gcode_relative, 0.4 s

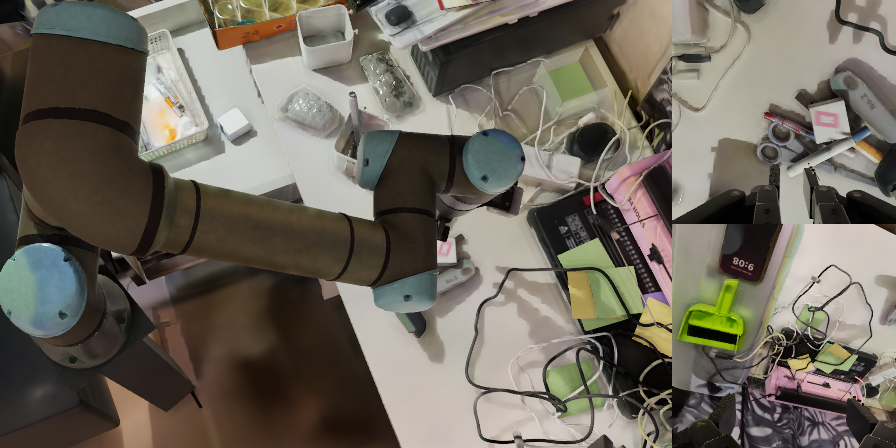R 378 -368 433, 47 1 -88, 0 100 1, 88. L 523 65 111, 1 18 -98, -81 -57 -12, 21. Camera 115 -175 1371, 21 24 -95, 76 -65 0

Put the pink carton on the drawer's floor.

T2 G91 G1 X-5.7 Y-36.9 Z-32.8 A-6.1 B2.6 C10.7 S21.0
